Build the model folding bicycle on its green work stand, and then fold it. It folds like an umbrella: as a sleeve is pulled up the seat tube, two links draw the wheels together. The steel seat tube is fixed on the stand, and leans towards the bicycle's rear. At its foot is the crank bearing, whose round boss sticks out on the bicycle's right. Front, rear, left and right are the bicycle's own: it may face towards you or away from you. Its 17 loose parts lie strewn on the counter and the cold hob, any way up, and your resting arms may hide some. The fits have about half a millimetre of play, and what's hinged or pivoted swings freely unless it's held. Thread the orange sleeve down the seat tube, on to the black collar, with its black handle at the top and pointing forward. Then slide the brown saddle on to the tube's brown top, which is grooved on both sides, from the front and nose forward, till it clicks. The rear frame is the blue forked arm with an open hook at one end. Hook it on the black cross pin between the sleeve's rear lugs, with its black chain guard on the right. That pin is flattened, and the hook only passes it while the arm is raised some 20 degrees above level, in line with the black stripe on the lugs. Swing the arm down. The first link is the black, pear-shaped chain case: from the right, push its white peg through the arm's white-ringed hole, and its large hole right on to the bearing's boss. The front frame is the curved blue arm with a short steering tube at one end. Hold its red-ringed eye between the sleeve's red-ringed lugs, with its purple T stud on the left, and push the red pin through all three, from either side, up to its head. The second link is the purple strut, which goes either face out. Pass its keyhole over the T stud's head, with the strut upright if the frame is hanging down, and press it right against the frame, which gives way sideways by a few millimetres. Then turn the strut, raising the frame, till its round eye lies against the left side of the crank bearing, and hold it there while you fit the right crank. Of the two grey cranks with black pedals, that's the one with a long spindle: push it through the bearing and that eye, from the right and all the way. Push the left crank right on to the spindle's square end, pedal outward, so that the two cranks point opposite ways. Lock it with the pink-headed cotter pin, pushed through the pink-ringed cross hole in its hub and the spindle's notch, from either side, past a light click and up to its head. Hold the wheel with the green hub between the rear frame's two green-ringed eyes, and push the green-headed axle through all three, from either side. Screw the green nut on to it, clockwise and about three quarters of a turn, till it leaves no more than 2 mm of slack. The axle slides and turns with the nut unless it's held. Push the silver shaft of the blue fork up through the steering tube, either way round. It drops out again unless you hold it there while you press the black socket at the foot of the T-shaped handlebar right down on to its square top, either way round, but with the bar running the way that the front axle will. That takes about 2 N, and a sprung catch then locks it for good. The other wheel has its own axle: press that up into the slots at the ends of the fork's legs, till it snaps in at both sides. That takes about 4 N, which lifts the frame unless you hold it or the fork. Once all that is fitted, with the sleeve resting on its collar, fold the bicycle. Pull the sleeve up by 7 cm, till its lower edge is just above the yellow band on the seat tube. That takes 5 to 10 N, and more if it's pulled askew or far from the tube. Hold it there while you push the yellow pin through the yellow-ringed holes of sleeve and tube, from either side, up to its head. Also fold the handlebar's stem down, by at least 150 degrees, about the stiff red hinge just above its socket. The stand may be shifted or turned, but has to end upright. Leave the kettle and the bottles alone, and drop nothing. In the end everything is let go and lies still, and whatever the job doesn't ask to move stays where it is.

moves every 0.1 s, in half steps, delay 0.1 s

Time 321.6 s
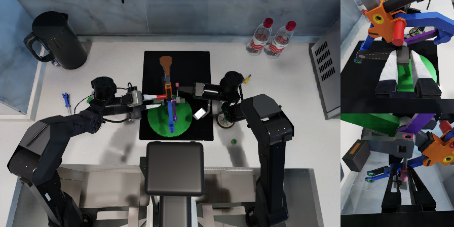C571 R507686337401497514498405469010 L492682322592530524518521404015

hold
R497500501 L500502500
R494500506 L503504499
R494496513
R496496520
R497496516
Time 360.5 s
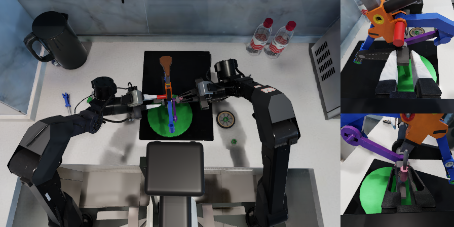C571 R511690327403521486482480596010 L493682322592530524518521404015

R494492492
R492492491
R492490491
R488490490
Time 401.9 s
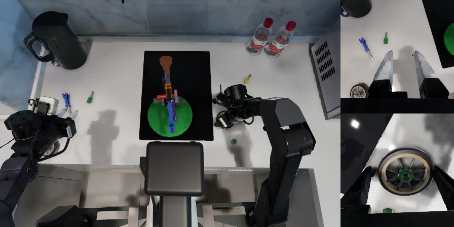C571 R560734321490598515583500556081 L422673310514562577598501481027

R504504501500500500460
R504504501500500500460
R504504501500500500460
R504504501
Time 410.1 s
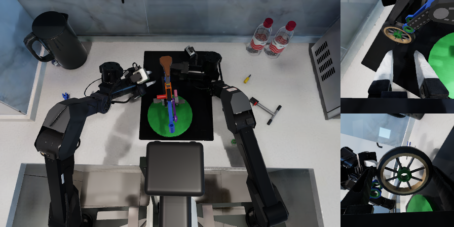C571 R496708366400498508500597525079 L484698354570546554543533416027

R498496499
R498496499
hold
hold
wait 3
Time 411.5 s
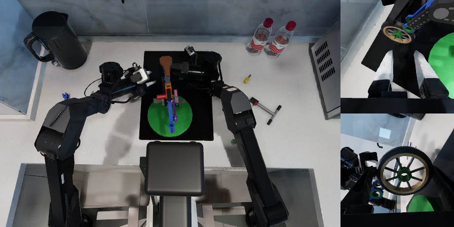C571 R496708366400497508500597526079 L484698354570546554543533416027

R504506501
R504504501
R504506501
R503504503
R505504504
R506504502
R504504501
R504504501
R503504503
R503502503
R504504501
R504504501
R503504503
R503504503
R504506501
R504504501
R506506502
R505504504
R503504503
R504504501
R504504501
R504506501
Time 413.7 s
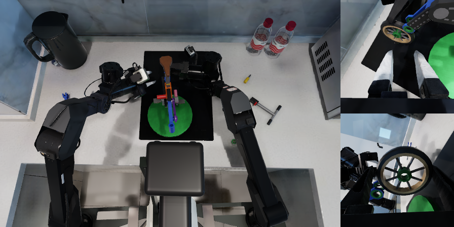C571 R496708366400497508500597526079 L484698354570546554543533416027

R504504501
R504504501
R503504503
R503504503
R504504501
R504504501
R504506501
R505504504
R505504504
R504504501
R504504501
R504504501
R503504503
R503504503
R506506500501502498490
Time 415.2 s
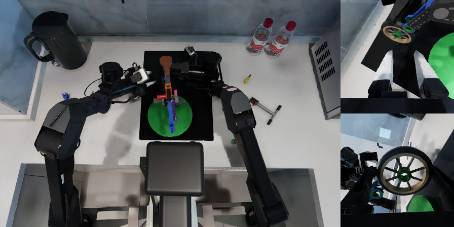C571 R496708366400497508500597526079 L484698354570546554543533416027

R511508499
R505504497
R499498497
R502498501
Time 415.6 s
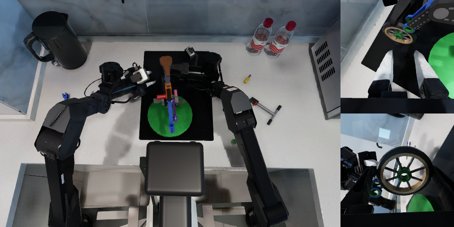C571 R496708366400498509500597525079 L484698354570546554543533416027

R510500503
R510498503
R505496504
R500494500
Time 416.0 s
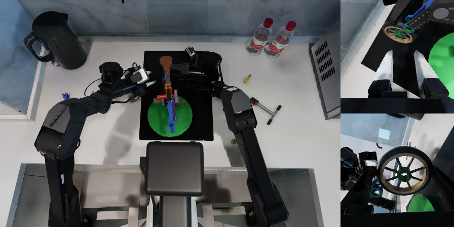C571 R496708366400498509500597525079 L484698354570546554543533416027

R496496499
R499498497
hold
R503502499
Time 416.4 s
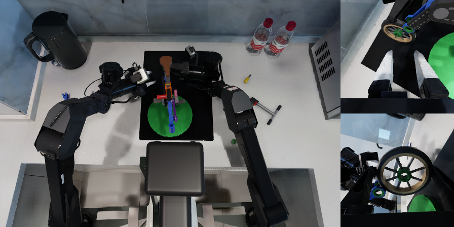C571 R496707366400498509501597525079 L484698354570546554543533416027

R506500500
R503496499
R500494500
hold
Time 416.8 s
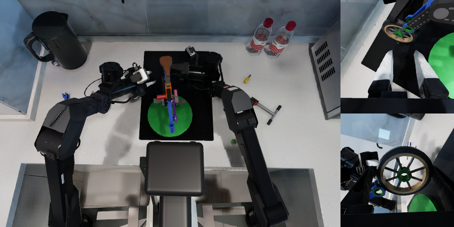C571 R496707365400498509501597525079 L484698354570546554543533416027

hold
hold
hold
R503506499
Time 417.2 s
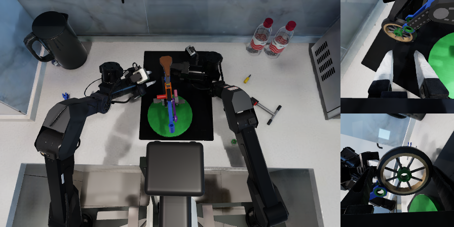C571 R496706365400498509501597526079 L484698354570546554543533416027

R503512497
R503512497
R503508497
R504506499
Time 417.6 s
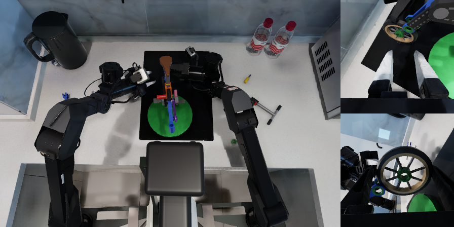C571 R496707365400498509501597526079 L484698354570546554543533416027

R503500497
R504492495
R502488492
R502488492
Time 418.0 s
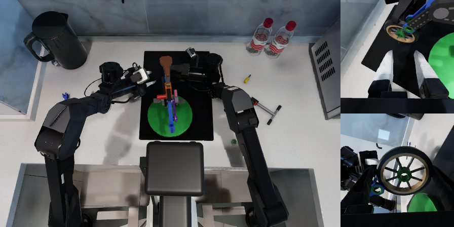C571 R497707364401499510501597525079 L484698354570546554543533416027

R501490490
R501490490
R500490487
R500488487
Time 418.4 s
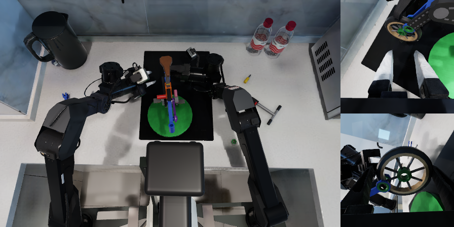C571 R497705363400498510501597525079 L484698354570546554543533416027

R500488487
R501488490
R501488490
R501488490
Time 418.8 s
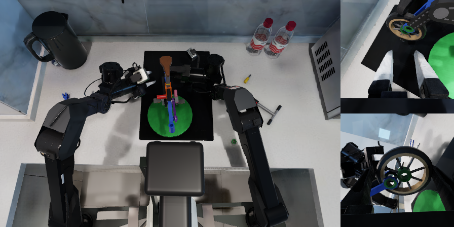C571 R497703361400498509501597525079 L484698354570546554543533416027

R500488487
R500488487
R500488487
R501488490
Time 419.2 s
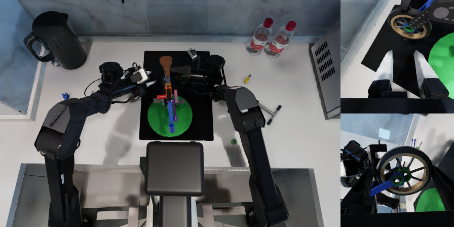C571 R497701358400498509501597525079 L484698354570546554543533416027

R500492494
R501496498
hold
hold
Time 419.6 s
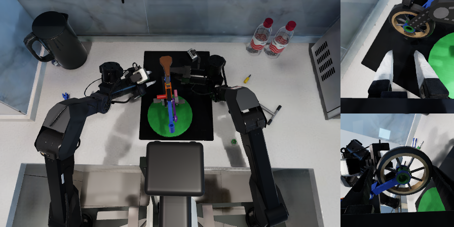C571 R497700357400498509501597526079 L484698354570546554543533416027

hold
L485506501496496499509
L469512505494490500509
L431526505487480500506
L401534507484472499500
L370542501477462499500
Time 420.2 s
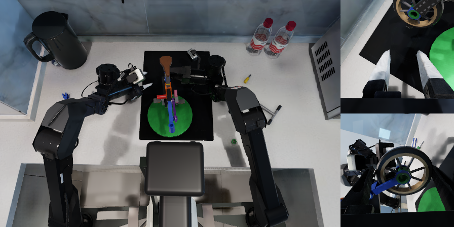C571 R497700357400498509501597526079 L477703355566550556550527418035

L354542496475456498500
L348542483475454498500
L347540473476454497500
L349538459477452495500
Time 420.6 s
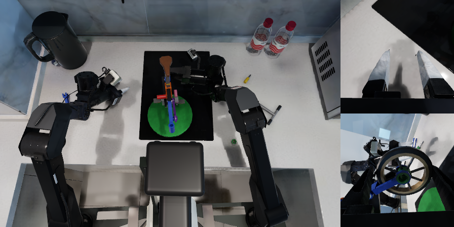C571 R497700357400498509501597526079 L454711354552558563569514429036

L352534451477450495500
L361530441478450495500
L369524437481450494500
L397518442485460495500
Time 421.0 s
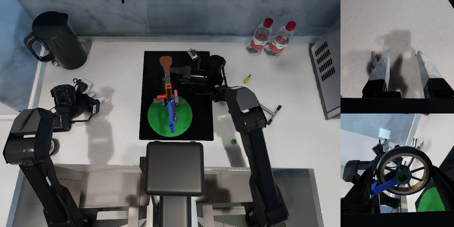C571 R497700357400498509501597526079 L423720343531569566591499459036

L421512452489468496500
L455504471494480498500
L474498483498490499500
L489496494
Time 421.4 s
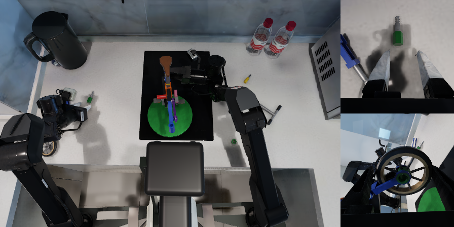C571 R497700357400498509501597526079 L410724335520573565597494476036

L492496498
L496496501
L496496501
L496496501
L496496499
L496496499
L496496499
L498496499
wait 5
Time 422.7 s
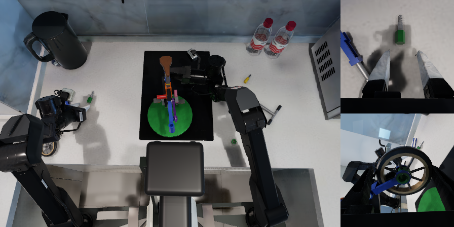C571 R497700357400498509501597526079 L409723335519573566597495478036

hold
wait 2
L501512509501500503500
L505522518
L510540528501500504500
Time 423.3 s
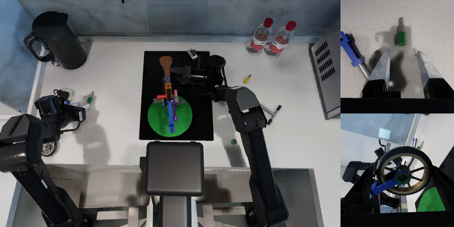C571 R497700357400498509501597526079 L409723336518572567598496478036

L514552534500500506500
L515548532
L513540525
L509526518
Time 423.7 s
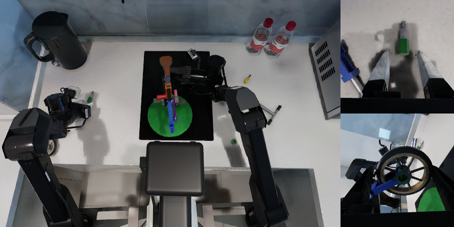C571 R497700357400498509501597526079 L410730341515572567598499479036

L507516511
L506510506500502500464
L505506504500500500464
L505504504500500500478
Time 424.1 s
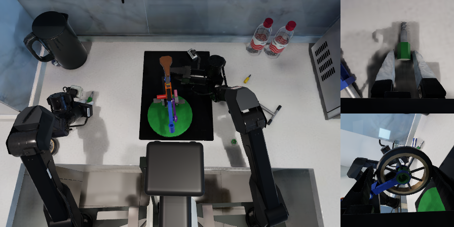C571 R497700357400498509501597526079 L411732343515572567598499479020

L506504502500502500483
L506504502500502500483
L504504501500502500483
L504504501
L504504501
L504504501
L504504501
L504504501
L502504501
